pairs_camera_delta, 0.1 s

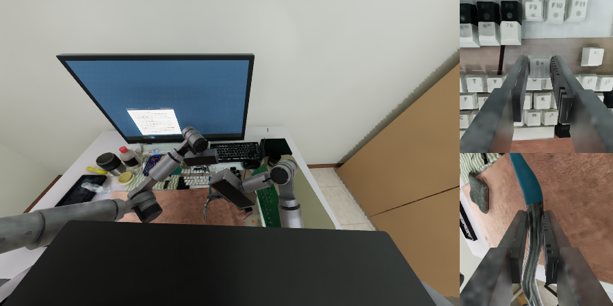R -79 182 525, -69 40 61, 68 65 33, 10. L -131 99 736, 7 56 82, 100 -9 -2, 16. Base. Head 0 50. Camera 666, 1 -66 -75

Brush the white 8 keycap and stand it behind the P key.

R: position x=-3 y=-7 z=+9 rotation rx=+0.0 ry=+0.1 rz=-0.1 grip=-10 | L: position x=+6 y=-15 z=-17 rotation rx=+0.5 ry=+7.0 rz=-6.0 grip=-16
